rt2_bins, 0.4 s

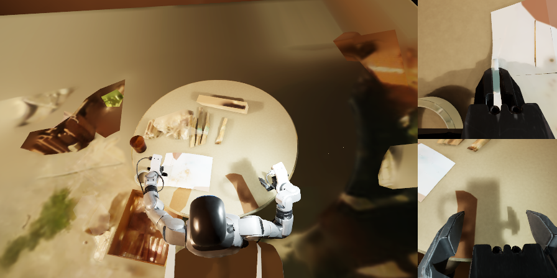R 245 -282 199, 74 30 -60, 36 -93 -3, 84. L 409 267 18, 69 -16 -71, -21 -98 1, 8. Camera -131 2 1184, 52 -1 -85, -7 -100 -2

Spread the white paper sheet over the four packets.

0 128 128 128 128 128 128 0 128 128 128 128 128 128 255
